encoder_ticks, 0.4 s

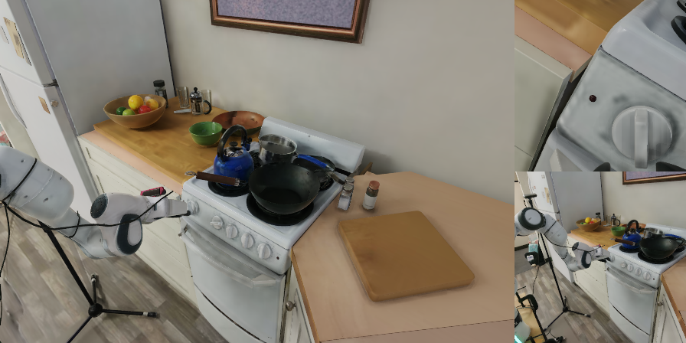R joints 39 43 -33 -119 -7 207 44, 724 113 -38, 76 -1 -65, 33 -85 41, 40. Camera 259 -579 688, 66 50 -56, 60 -80 0
2496,2541,1667,692,1970,4399,2554,40

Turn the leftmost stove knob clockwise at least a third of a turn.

2508,2570,1648,727,1979,4401,2540,40
